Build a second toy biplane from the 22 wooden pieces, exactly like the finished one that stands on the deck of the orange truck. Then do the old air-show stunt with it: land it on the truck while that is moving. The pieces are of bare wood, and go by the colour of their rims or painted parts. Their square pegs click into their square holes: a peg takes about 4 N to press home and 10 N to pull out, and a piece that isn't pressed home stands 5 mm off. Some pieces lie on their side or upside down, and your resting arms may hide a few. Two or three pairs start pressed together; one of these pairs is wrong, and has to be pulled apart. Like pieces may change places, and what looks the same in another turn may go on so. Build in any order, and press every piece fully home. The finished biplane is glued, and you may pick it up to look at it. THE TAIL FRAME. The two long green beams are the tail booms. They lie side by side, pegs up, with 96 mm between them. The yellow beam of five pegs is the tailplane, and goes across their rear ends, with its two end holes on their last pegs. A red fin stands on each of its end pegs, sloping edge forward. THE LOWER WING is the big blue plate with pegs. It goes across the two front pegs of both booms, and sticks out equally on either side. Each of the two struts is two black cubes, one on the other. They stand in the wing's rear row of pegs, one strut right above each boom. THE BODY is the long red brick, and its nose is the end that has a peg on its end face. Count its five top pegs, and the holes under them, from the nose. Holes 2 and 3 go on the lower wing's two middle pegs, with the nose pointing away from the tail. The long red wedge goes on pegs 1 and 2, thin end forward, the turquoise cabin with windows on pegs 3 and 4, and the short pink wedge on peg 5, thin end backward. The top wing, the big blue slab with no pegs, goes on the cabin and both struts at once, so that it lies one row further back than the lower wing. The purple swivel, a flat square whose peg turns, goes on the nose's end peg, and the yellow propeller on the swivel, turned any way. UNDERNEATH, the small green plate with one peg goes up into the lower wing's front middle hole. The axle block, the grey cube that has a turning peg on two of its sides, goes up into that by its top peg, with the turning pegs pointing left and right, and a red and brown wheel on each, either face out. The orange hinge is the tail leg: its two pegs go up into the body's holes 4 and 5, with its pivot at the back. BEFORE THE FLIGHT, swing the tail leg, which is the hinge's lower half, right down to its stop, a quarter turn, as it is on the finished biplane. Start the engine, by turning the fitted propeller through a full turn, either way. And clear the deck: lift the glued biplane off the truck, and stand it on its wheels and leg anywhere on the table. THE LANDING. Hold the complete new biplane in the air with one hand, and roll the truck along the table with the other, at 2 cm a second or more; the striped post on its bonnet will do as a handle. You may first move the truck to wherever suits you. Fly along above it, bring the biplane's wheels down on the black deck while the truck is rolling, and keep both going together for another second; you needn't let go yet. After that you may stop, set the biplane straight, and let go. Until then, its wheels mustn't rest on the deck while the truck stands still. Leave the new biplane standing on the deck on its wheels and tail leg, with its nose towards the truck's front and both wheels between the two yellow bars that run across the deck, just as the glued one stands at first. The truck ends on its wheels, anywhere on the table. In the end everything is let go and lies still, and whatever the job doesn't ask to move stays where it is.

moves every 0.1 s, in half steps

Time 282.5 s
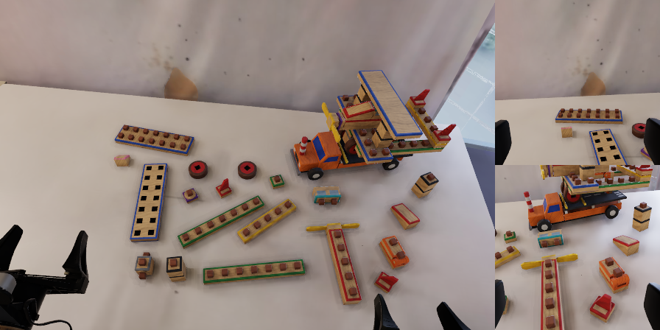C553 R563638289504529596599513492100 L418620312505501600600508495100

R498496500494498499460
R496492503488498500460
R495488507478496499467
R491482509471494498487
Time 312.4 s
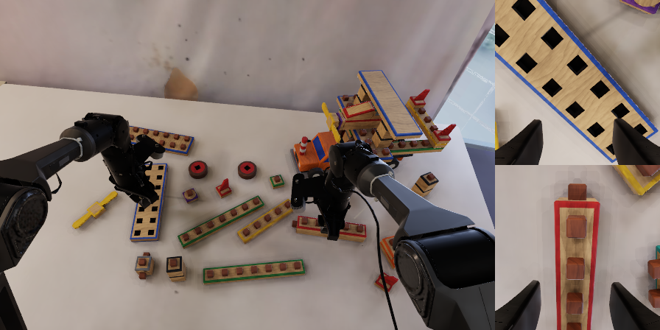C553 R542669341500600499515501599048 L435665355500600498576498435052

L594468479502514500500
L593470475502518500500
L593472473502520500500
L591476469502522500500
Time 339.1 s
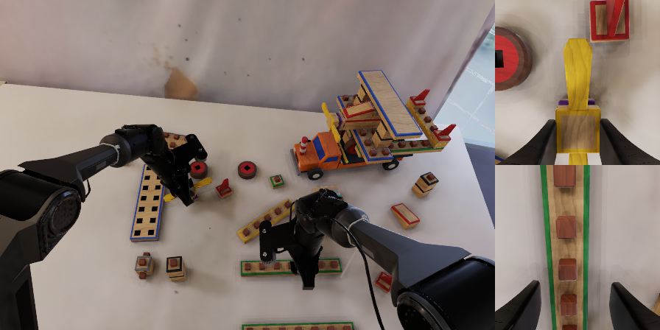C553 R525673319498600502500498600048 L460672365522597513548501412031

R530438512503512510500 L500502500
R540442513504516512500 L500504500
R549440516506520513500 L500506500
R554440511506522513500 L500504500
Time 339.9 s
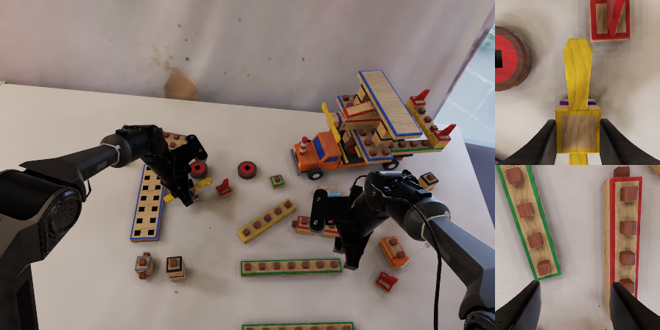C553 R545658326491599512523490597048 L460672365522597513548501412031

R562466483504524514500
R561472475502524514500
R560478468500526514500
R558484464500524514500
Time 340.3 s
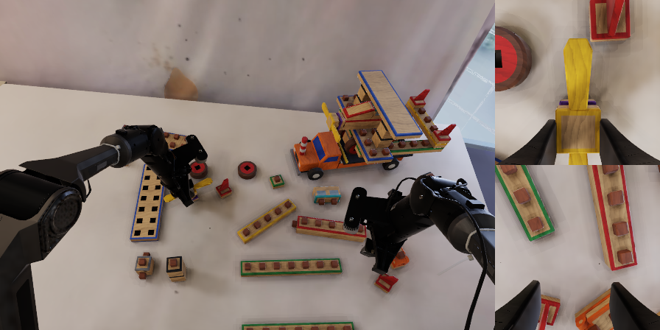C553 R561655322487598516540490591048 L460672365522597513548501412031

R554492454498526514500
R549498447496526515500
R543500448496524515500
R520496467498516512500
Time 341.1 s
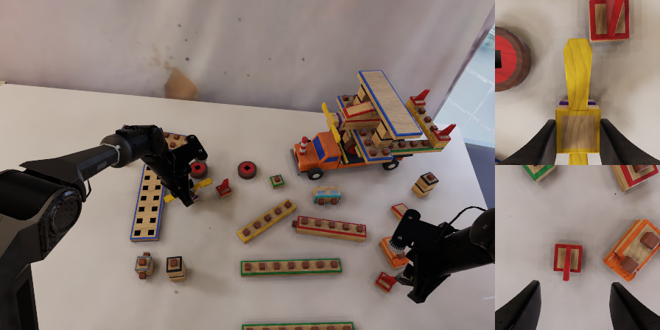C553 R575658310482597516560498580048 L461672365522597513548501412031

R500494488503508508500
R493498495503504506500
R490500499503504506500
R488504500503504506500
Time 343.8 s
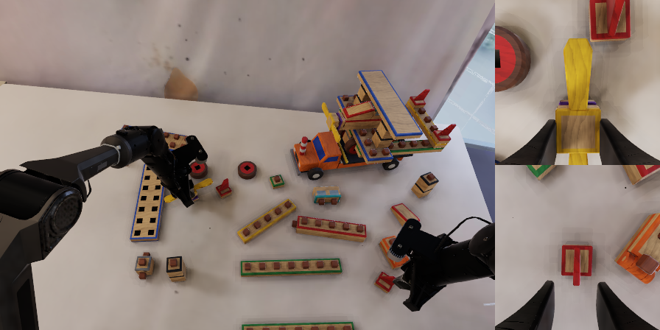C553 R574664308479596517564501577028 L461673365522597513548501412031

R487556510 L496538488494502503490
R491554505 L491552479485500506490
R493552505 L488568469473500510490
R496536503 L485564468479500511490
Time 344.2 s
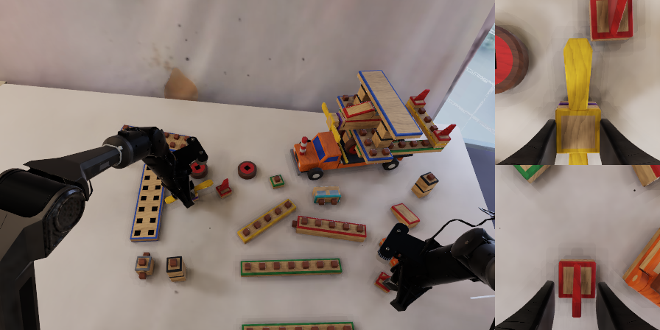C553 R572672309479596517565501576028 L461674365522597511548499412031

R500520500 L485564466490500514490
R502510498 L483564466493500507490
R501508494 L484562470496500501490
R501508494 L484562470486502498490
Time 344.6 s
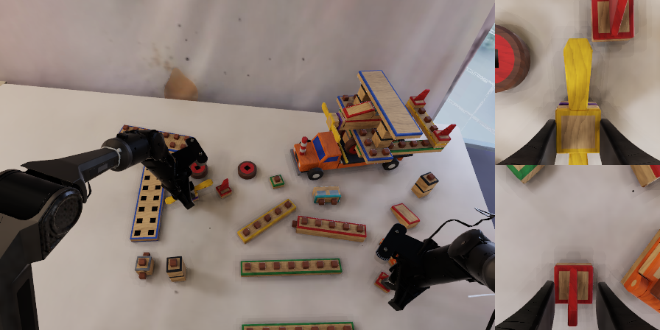C553 R572673310479596518565500576028 L461674365522596514549502413031

R501508494 L486562470476502499490
R499506496 L487562467477502507490
R500504498 L489564465480502513490
L490550473487502512490
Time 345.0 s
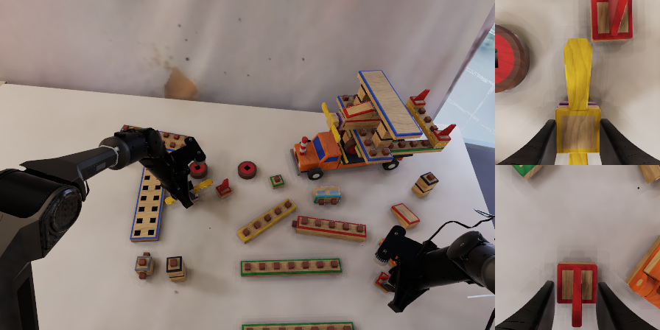C553 R572674309479596517565501576028 L461674365524596513548499412031

L493538481491502509490
L494530485491502507490
L494524487493502505490
L497520490495502505490
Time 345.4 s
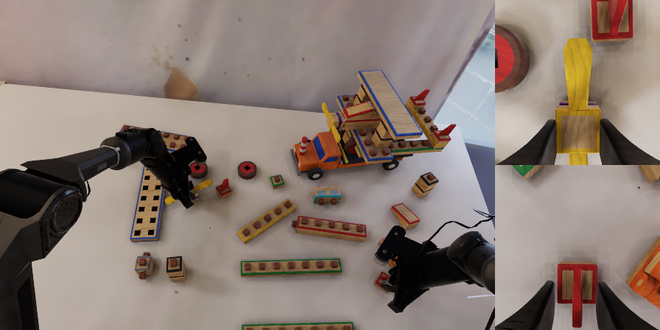C553 R572674309479596517565501576028 L461674365523596513548500412031

L497516492495502505490
L497512494497502505490
L499506496499502504490
L500502498500502502490
L500500500
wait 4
R500500500500500500471 L500498500500500502519
R500500500500500500471 L500496502500500500519
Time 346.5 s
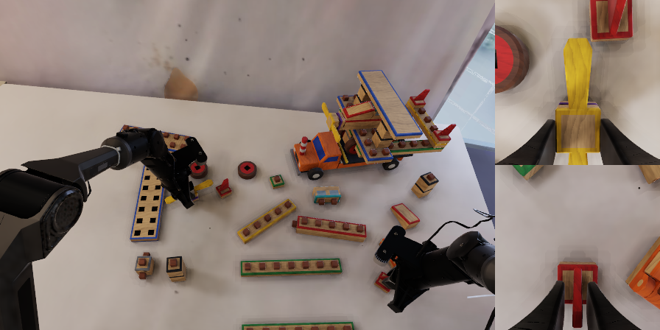C553 R572674309479596517565501576010 L461674365523596513548500412040

R500500500500500500486 L494482499500498498517
R500500500500500500495 L490466497
R500478500500500500495 L485444492
R498456500500500500495 L481426491
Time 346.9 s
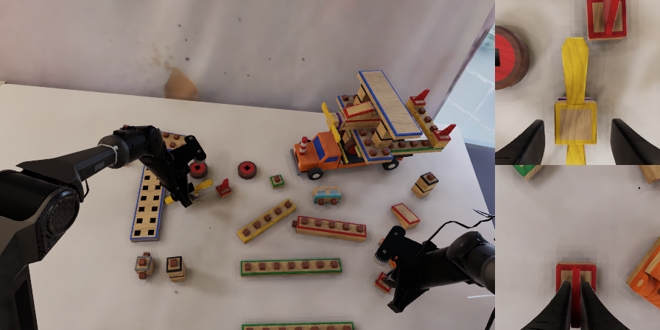C553 R572673309479596517565501576005 L460671364523596513547500412049

R478438505 L483440494
R461426511500502498495 L488462500
R459438512 L492480503
R451444511499506496495 L494486503
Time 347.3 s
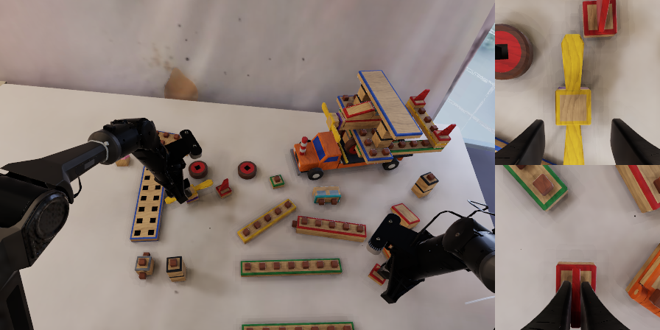C553 R566664311479596517566501575005 L459666363524596512547500412049

R443448512501508494495 L497488505
R433446513503510494495 L499490504
R457460510503508495495 L498496502
R456462516504508497495
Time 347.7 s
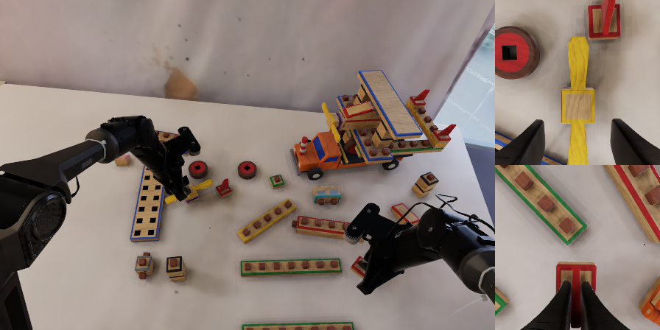C553 R555658312481597517569500572005 L458665364524596514548500412049

R447462523504506497495
R432456532504508497495
R455466524504506497495
R455474528502508498495
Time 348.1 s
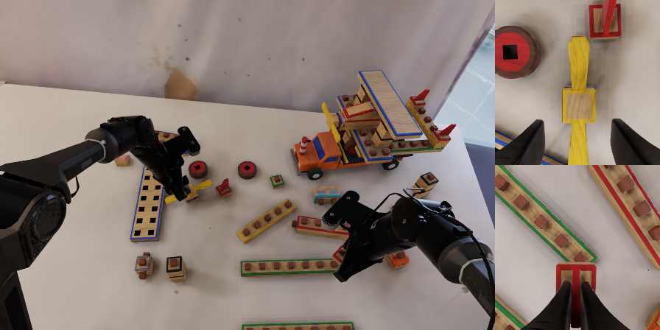C553 R545654316482596519571500570005 L458664364524596514548500412049

R448480535500508498495
R435478543500508498495
R456482532502506498495
R456488534500506498495
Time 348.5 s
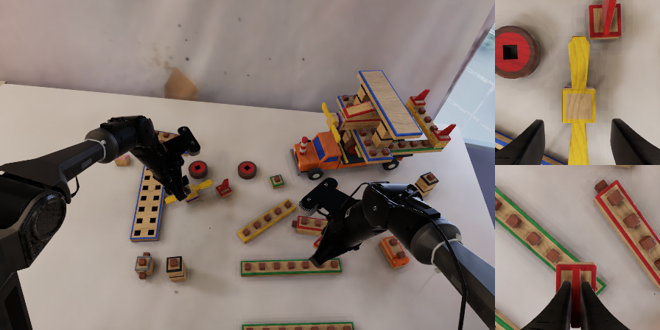C553 R536652321482597519574500567005 L458664364524596514548500412049

R447494538500506498495
R434494547500508498495
R454492535502506498495
R454496533502506498495
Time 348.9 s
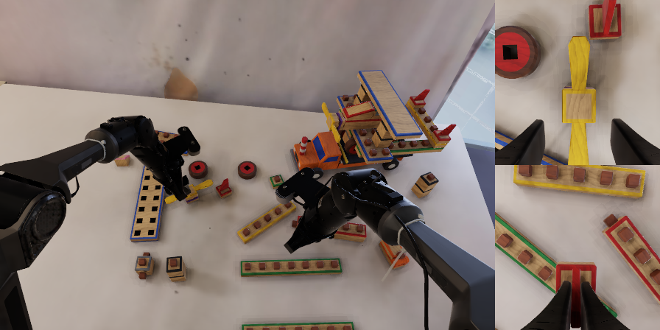C553 R527652326483597518576501565005 L458664364524596514548500412049

R446500536502506498495
R433504541502508498495
R452500531
R451504527
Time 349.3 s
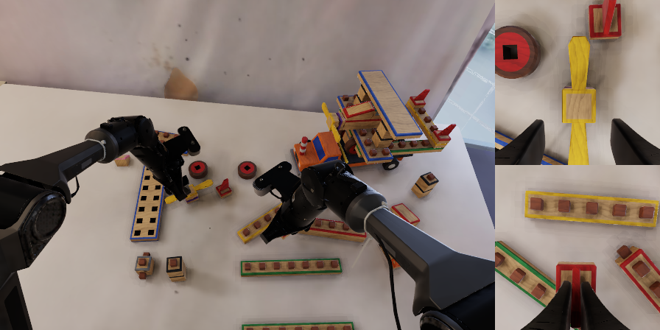C553 R516654332484597518578501563005 L458664364524596514548500412049

R443508528502506498495
R432510532502506498495
R449504523
R456506518502504500495
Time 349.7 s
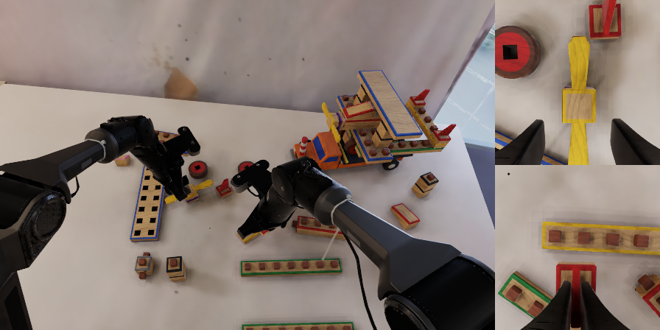C553 R506657335484597518579501561005 L458664364524596514548500412049

R460508518
R460508520504506499495
R462506517506504499495
R474500516506504499495
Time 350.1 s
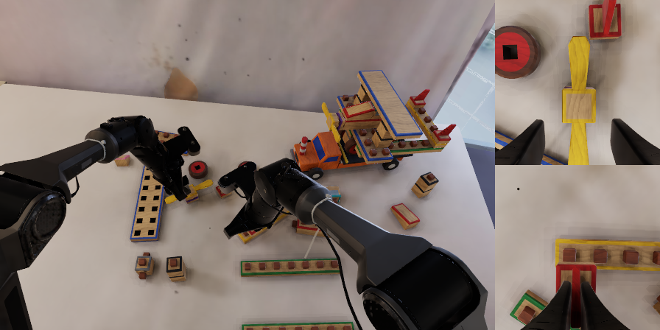C553 R500661336485597517580502559005 L458664364524596514548500412049

R484502516506502499495
R490504515506502501495
R492504515506502501495
R494504515506500501495
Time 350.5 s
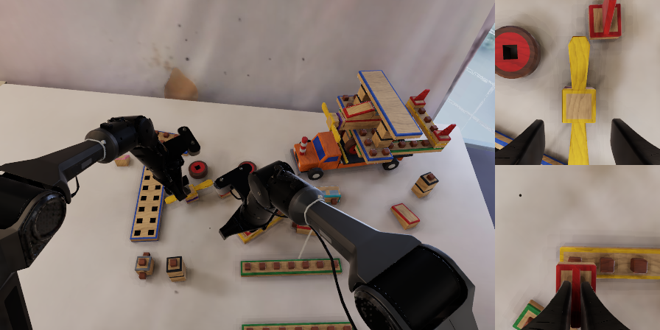C553 R498663336485597518581502559005 L458664364524596514548500412049

R494506513
R493508511
R495506509
R497502508
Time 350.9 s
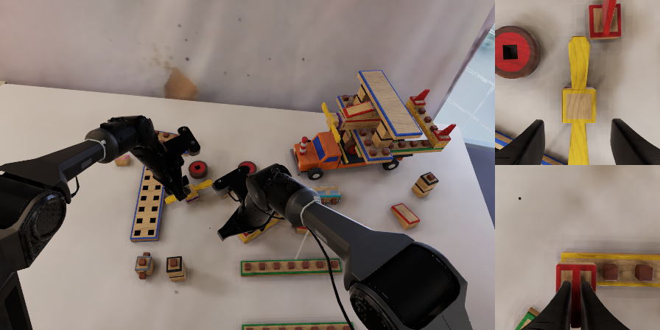C553 R497665337485597518581502559005 L458664364524596514548500412049

R499498508
R501496508
R501494508
R501494508
R501494506
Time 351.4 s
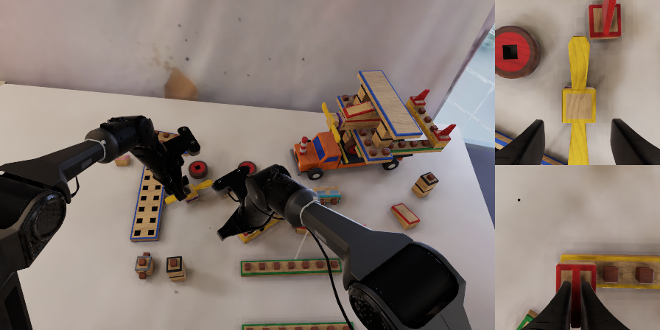C553 R497665337485597519581501559005 L458665364524596514548500412049

R501494506
R501496504
R500496502
R500496502
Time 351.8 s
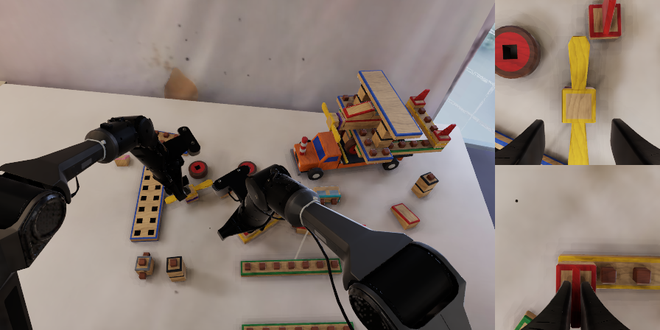C553 R497665338485597519581501559005 L458665364524596514548500412049

R500496502
R500496500
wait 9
R500506498
R498510498500502498495
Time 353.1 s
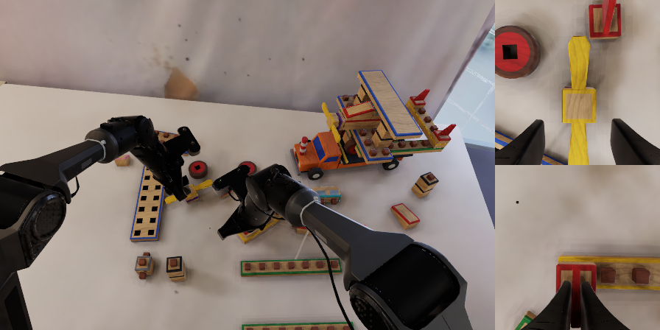C553 R497665338485597520581501559005 L458665364524596514548500412049

R498512498
R500512498
R500514498
R502516498
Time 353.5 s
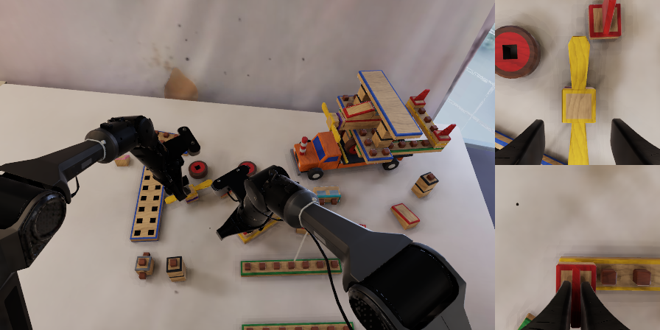C553 R497665338485597521581500558005 L458665364524596514548500412049

R502516498
R502518498
R502520498
R501520496
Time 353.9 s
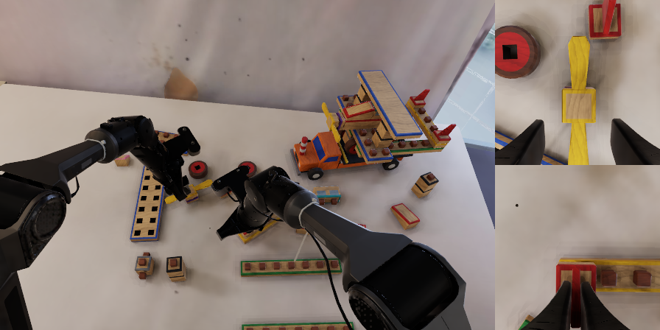C553 R497666338485596521581500558005 L458665364524596514548500412049

R501520496
R501518496
R501516496
R502516498
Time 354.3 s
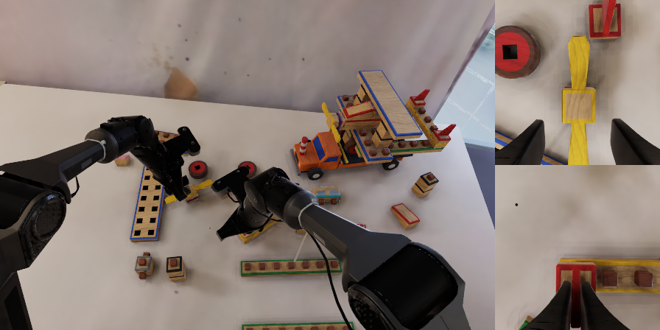C553 R497666338485597521581500558005 L458665364524596514548500412049

R501516496
R502512498
R502506498
hold
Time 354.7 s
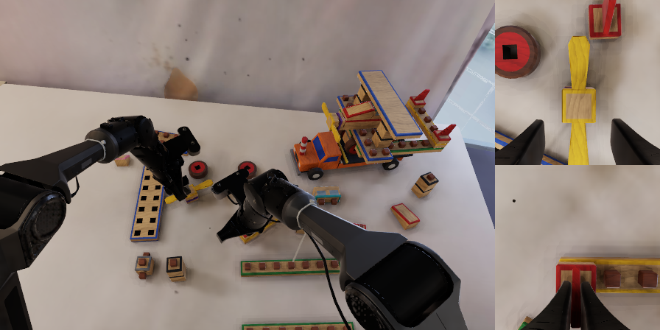C553 R497668337486597520581500558005 L458665364524596514548500412049

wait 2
R500506500
R500510502500498500495
R503526495496498499495
R509540491493498495495
R514558482485498490495
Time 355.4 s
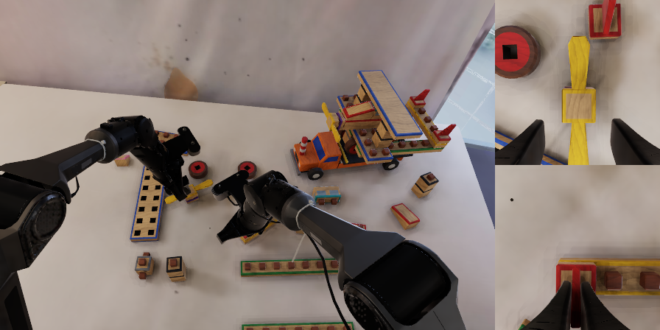C553 R497669337486597520581500558005 L458665364524596514548500412049

R519572475475500483495
R523568473478500489495
R526570470481500496495
R526572466490500497495
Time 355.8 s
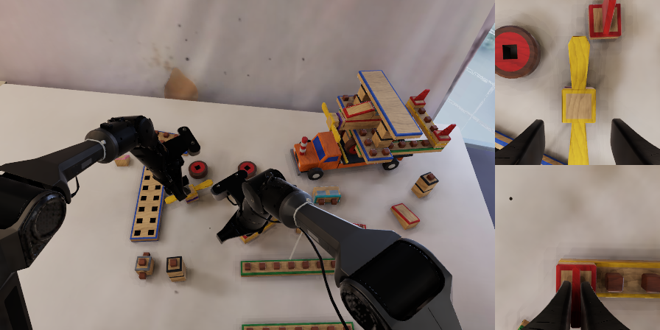C553 R497670338486597519581500559005 L458665364524596514548500412049

R521570465495500495495
R520568467490500487495
R518568471485500480495
R522570471479502483495
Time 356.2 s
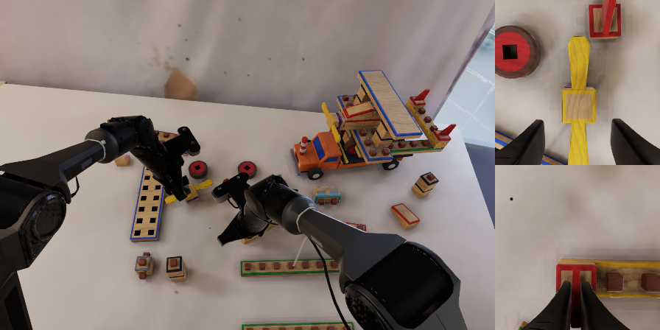C553 R497670337486596522581498559005 L458665364524596514548500412049

R524570472476500487495
R516542484485500494495
R505512495492500499495
R502506498496500501495
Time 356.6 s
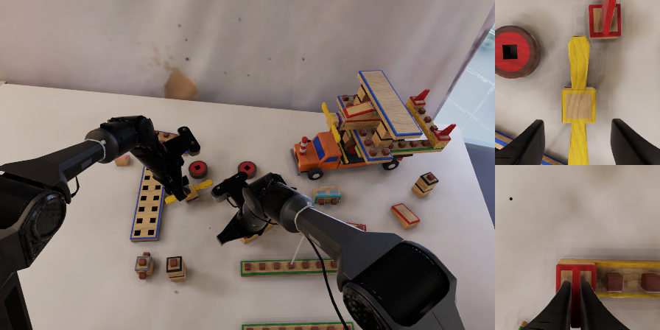C553 R497670337486597521581498559005 L458665364524596514548500412049

R500498502498500502495
hold
hold
hold
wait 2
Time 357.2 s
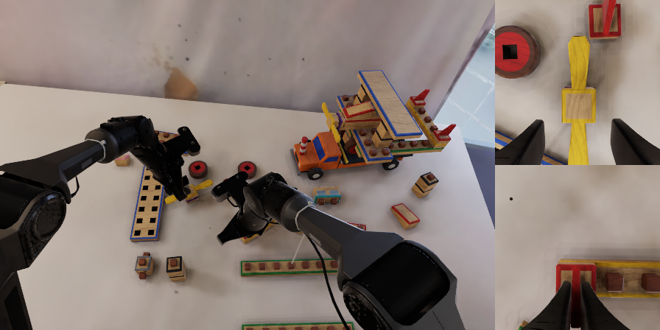C553 R497670337486597521581499559005 L458665364524596514548500412049

hold
hold
hold
hold
R500500500500500498540
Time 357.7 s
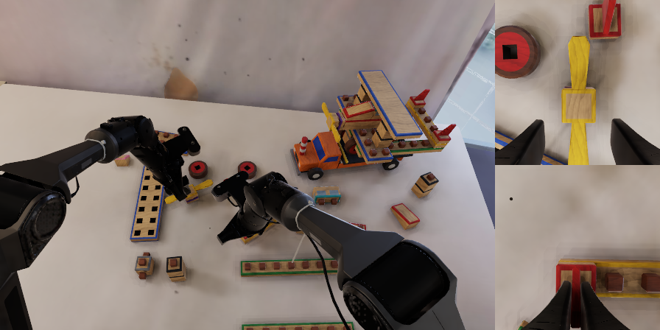C553 R497670337486597520581500559005 L458665364524596514548500412049

R500500500500500498540
R503480494500500498538
R505456491502500500518
R527440492502502500506 L517492510504502497500
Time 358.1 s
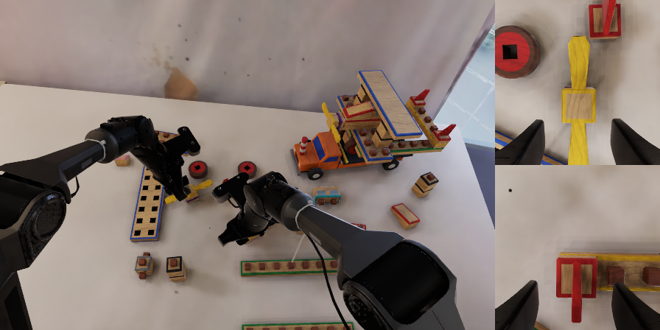C553 R498669336487597518581500559052 L458664364524596514548500412049

R550430497 L535484521505504495500
R548446499 L535484521505504495500
R562460498500504500500 L546480528507506493500
R570468492 L557478531509506491500
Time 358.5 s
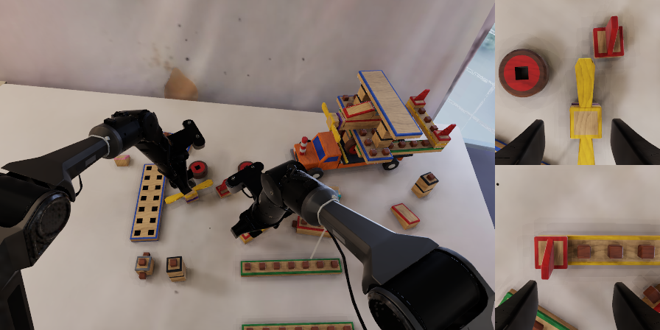C553 R506661337487597519582499557053 L462661368526595517546503411049

R578468491500504500500 L565476533511506488500
R582470491500506500500 L575472534511508488500
R581472489 L582468535512508486500
R581474487500506500500 L586466535512508486500
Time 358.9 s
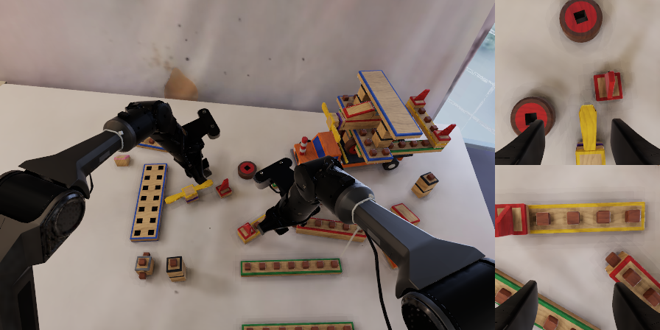C553 R519657336488597519584499554053 L473657374532592522542507410049

R557480488 L564478522507506489500
R557482486500504500500 L569486515505506489500
R564482483 L578492511502508488500
R578482481500506500500 L595492513504510485500
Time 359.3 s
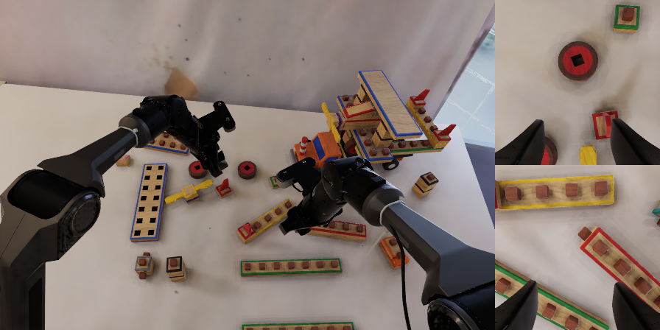C553 R528656335489598519585500552053 L481654377537590524539508408049

R554484484 L574494506503506490500
R555486488 L572508498499506490500
R563488489500504502500 L576520492495508491500
R579488487500506502500 L587528490495510491500
